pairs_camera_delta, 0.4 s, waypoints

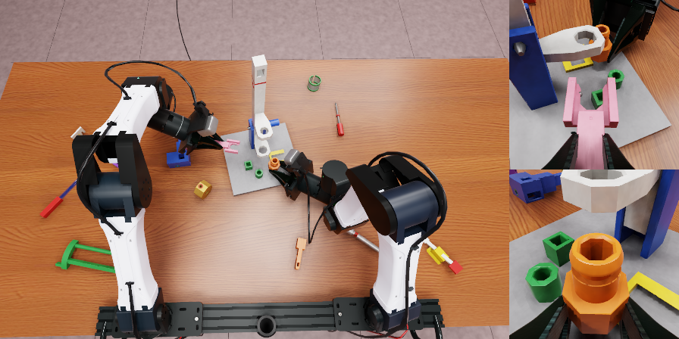R 59 -4 823, -79 -40 46, 57 -76 32, 29. L -94 -67 771, 83 34 45, -15 90 -41, 15. Camera 795, 1 -37 -93

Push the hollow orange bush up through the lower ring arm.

R: position x=+0 y=+1 z=+2 rotation rx=-0.6 ry=+1.0 rz=+1.2 grip=-29 | L: position x=+9 y=-9 z=-7 rotation rx=+2.0 ry=+2.5 rz=-0.5 grip=-15
